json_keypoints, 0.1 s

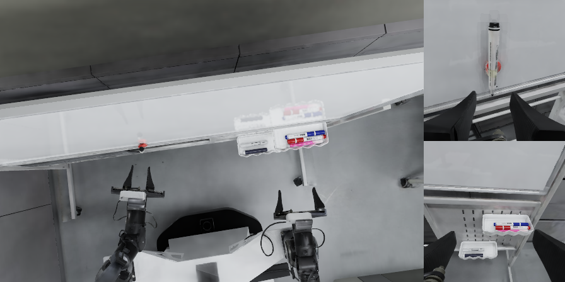R 172 -311 28, 93 -9 -35, -6 -99 10, 100. L 315 168 49, 94 -19 -27, -24 -96 -14, 42. Camera 301 -40 1339, 6 -2 -100, -14 -99 1
{"right": {"points": [59.9, -299.9, 70.4, 175.2, -251.5, 22.0, 168.2, -370.4, 34.5]}, "left": {"points": [201.5, 191.5, 81.8, 307.3, 138.5, 44.6, 322.0, 198.4, 53.4]}}

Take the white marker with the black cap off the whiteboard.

{"left": {"points": [208.3, 189.3, 81.6, 314.1, 138.5, 41.5, 328.0, 198.4, 50.6]}}
